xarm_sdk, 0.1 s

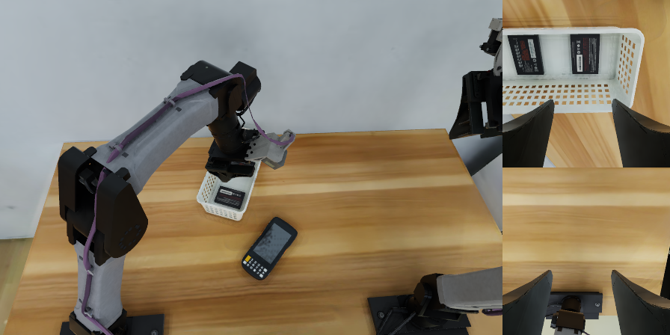R 269 -373 322, 48 0 -88, 0 -100 0, 59. L 314 69 156, -12 -28 -95, -94 35 1, 59. Camera -47 72 742, 52 -7 -85, -8 -100 4
right.set_servo_cartesian([268.8, -373.0, 322.4, 180.0, -28.6, 0.1])
right.set_gripper_position(577)
left.set_servo_cartesian([314.3, 69.2, 156.1, 179.5, -17.9, -110.6])
left.set_gripper_position(572)

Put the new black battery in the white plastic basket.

finish()
